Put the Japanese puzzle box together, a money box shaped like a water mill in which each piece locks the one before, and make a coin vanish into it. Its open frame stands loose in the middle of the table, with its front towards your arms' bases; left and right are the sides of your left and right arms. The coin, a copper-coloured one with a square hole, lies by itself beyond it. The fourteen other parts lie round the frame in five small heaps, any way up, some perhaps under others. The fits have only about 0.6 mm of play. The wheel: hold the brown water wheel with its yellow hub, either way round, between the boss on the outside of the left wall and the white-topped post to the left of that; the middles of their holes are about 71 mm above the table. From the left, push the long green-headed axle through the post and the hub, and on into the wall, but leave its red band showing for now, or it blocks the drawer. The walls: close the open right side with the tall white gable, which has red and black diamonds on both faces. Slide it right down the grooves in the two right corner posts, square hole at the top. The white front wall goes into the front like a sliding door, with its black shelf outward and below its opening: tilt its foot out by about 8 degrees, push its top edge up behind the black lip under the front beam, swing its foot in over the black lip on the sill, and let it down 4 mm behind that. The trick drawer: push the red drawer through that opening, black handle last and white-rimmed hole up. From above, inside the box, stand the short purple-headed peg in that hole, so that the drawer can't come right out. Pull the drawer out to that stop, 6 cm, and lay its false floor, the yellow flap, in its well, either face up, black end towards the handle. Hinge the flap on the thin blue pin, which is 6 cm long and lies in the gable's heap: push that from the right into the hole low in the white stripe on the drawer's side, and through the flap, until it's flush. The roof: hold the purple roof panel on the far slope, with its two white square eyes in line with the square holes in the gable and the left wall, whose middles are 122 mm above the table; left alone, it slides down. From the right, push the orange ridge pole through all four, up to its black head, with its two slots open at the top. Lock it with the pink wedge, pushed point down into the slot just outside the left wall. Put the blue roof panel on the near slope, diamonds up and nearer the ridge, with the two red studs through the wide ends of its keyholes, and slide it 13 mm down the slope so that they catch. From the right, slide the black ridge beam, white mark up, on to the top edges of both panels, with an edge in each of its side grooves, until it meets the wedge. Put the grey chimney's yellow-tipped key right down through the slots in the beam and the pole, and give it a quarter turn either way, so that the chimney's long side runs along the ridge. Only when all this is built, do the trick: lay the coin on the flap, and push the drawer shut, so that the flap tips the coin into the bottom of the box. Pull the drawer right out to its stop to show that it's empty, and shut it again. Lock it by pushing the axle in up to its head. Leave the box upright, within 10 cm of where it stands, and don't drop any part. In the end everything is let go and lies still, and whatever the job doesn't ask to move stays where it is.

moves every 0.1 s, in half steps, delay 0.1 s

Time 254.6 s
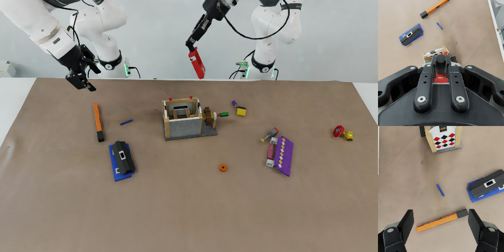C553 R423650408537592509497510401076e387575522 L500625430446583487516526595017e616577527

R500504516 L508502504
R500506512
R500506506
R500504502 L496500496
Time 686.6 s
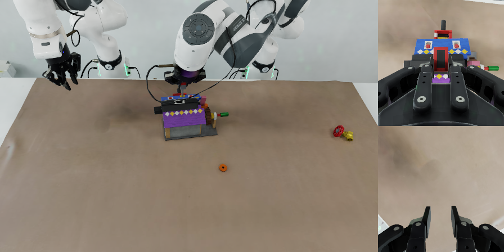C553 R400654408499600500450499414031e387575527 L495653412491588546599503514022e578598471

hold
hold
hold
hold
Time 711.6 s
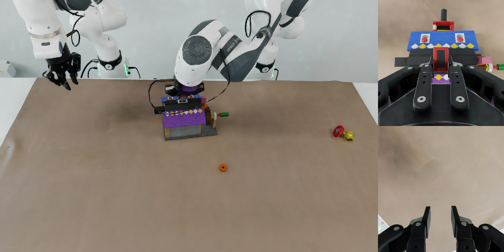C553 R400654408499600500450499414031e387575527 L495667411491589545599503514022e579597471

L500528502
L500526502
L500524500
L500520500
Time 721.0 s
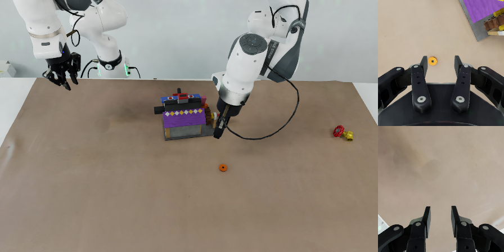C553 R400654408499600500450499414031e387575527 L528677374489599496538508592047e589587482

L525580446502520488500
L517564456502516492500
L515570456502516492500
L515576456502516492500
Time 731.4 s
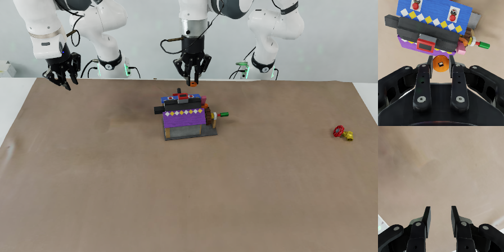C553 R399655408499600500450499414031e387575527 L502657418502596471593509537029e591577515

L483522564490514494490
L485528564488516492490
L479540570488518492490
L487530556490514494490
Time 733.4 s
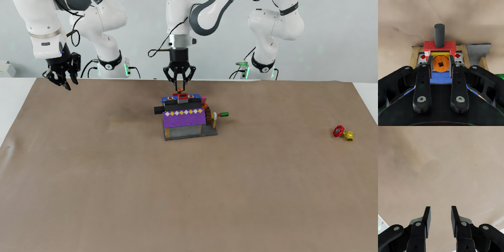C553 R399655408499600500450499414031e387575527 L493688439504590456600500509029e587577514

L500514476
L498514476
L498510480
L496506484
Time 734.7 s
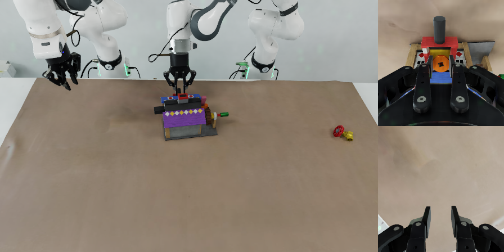C553 R399655408499600500450499414031e387575527 L493690435503590456599501510029e586578511

hold
hold
L504500500
L504500500
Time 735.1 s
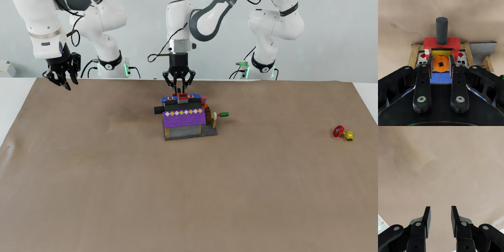C553 R399655408499600500450499414031e387575527 L492690435504590456600501510029e586578511

L504500500
L504500502
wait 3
L502502496498500498490
L502506494
L500506494
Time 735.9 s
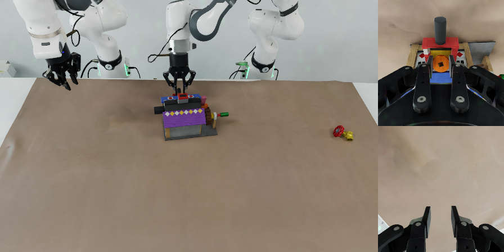C553 R399655408499600500450499414031e387575527 L493690435504589455600500510029e586578510

L498506496
L498504498
L498502498
hold
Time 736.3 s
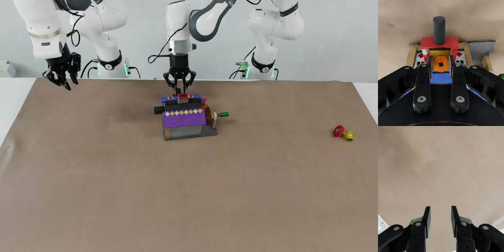C553 R399655408499600500450499414031e387575527 L493691435505589455600500510029e585578510

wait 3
L500504494
L500508492
L500506492
L500504494
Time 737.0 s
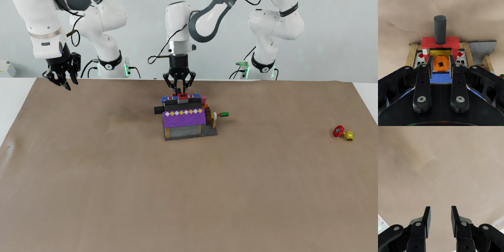C553 R399655408499600500450499414031e387575527 L493691434505589455600500510029e585578509

L500502496
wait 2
L500502496
L500506492
L500506492
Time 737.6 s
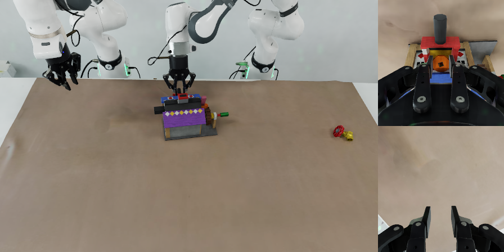C553 R399655408499600500450499414031e387575527 L493692433505589455600499510029e585579508

L500506494
L498504496
L498502498
hold
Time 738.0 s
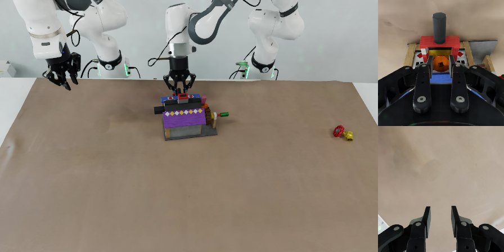C553 R399655408499600500450499414031e387575527 L493692433505589455599499510029e585579508

L498504496
L498506494
L498506496
L498504498
L496502500
hold
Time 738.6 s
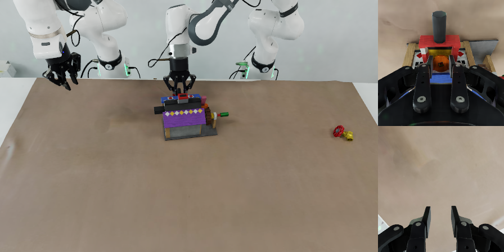C553 R399655408499600500450499414031e387575527 L493693432505589455599499510029e584579507

hold
hold
hold
hold
L500502500500502500514
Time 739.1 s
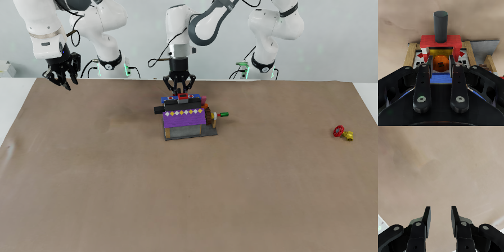C553 R399655408499600500450499414031e387575527 L493693432505589455600500510029e584579507

L500502500500502500511
L502502502500502500511
L502500502500500500506
hold
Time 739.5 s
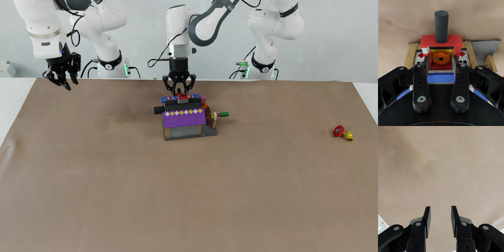C553 R399655408499600500450499414031e387575527 L493693432504589455600500510040e584579507

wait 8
L502486516
L499472532
L499458548
L503446558498498498500
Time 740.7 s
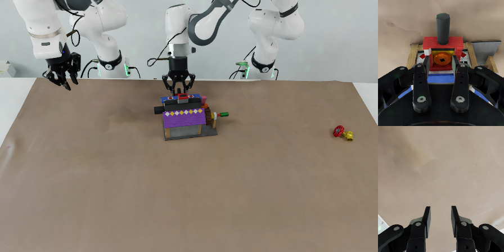C553 R399655408499600500450499414031e387575527 L491692434503590456600501509040e585579509

L507452576488498496500
L511464586480500494500
L513480582480498494500
L515500564478498496500
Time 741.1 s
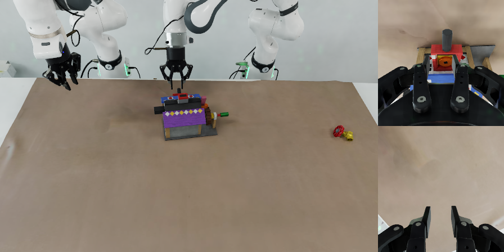C553 R399655408499600500450499414031e387575527 L489687445504587451600501509040e586578514

L515510542480498496500
L516518528482498498500
L514514516488498498500
L512512504492498498500
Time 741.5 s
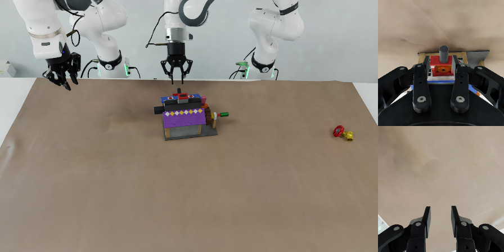C553 R400655408499600500450499414031e387575527 L490690451504583444600501508040e587577518

L508512494494498498500
L506512490
L504516488
L504520486
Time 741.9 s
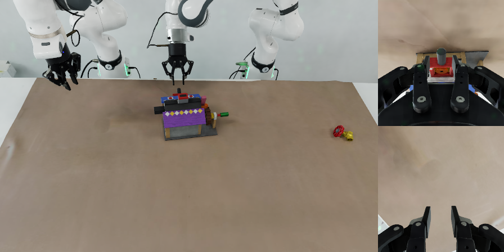C553 R400655408499600500450499414031e387575527 L491691451504581442600500508040e586577517

L504522484
L504520484
L502514486
L500508490
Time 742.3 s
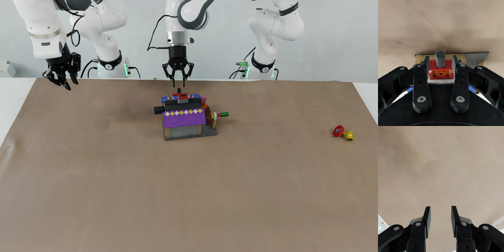C553 R400655408499600500450499414031e387575527 L491693450505581442600500508040e585578516

L498504492
L498502492
L498502492
L498502492
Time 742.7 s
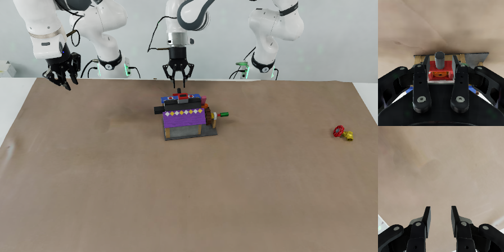C553 R400655408499600500450499414031e387575527 L492694449505581442600500509040e585578515

L496502496
L494502500
L492500502
L492498502
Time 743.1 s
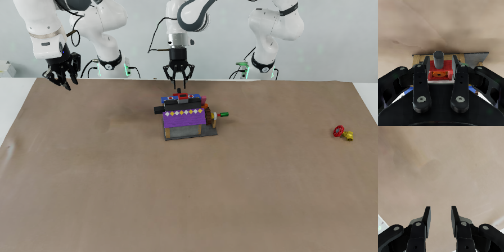C553 R400655408499600500450499414031e387575527 L492694448506581442600500509040e585578515

L496498500
hold
hold
hold
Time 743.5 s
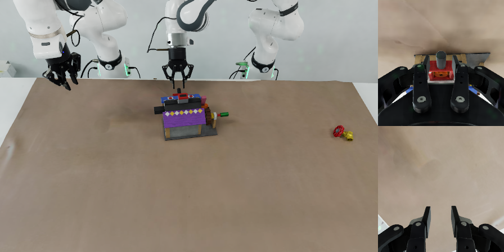C553 R400655408499600500450499414031e387575527 L491694449505581442600500509040e585578514

hold
L500504498
L500508494
L500508496
L500508496
L500504498
hold
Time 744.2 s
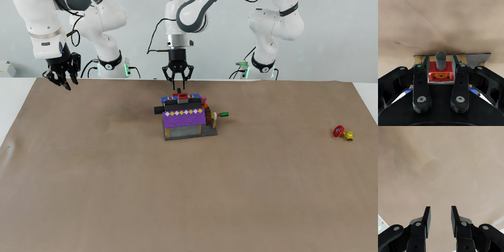C553 R400655408499600500450499414031e387575527 L491695448505581442600500509040e584578513

hold
L500502498
L500506494
L502510492
L502514492
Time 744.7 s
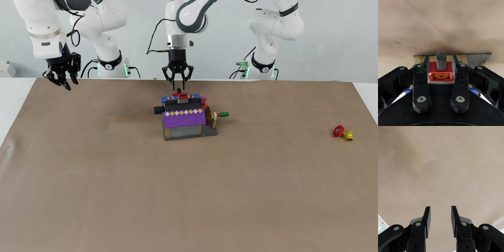C553 R400655408499600500450499414031e387575527 L491695447505581441600500509040e584578512

L502512494
L500508496
L498504498
hold
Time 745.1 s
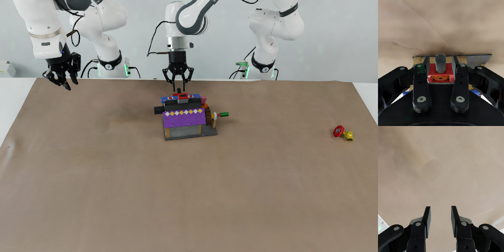C553 R400655408499600500450499414031e387575527 L491697447506581442600500509040e583579511

L500500498500498500460
L500500498500498500460
L500500498500500500461
L502502498500500500478
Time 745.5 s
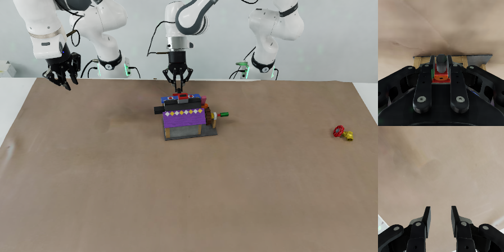C553 R400655408499600500450499414031e387575527 L491697447506581442600500510017e583579511

L502502498500500498483
L502502498500500498483
L502500498500500500483
hold
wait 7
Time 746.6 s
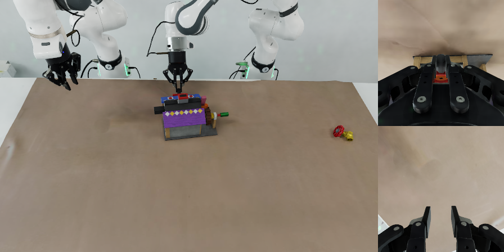C553 R400655408499600500450499414031e387575527 L491697446506581442600500510017e583579511

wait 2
L498500496502496500490
L496498492506492500490
L496498490506492500490
L496498494506492500490
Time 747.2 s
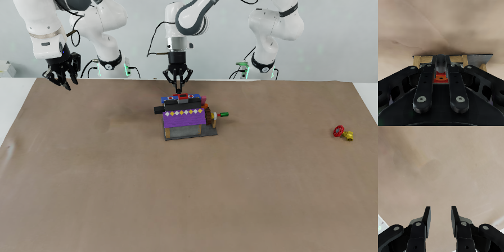C553 R400655408499600500450499414031e387575527 L491697445506581442599501511017e583579510

L496498500506494498490
L496498506504496498490
L498500508504496498490
L498500508
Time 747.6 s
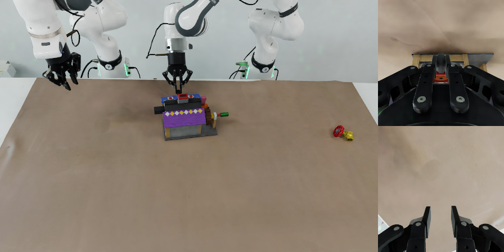C553 R400655408499600500450499414031e387575527 L491697444507582442599501512017e583579509

L498500508
L498500508
L500500508
L500502508
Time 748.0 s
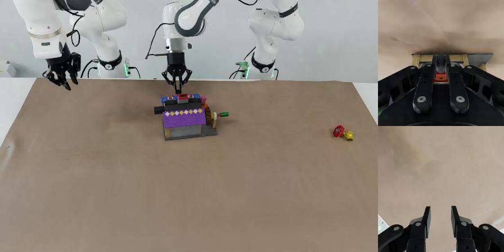C553 R400655408499600500450499414031e387575527 L490696444508582444599500514017e582579509

L500502506
L500502504
hold
L500500496
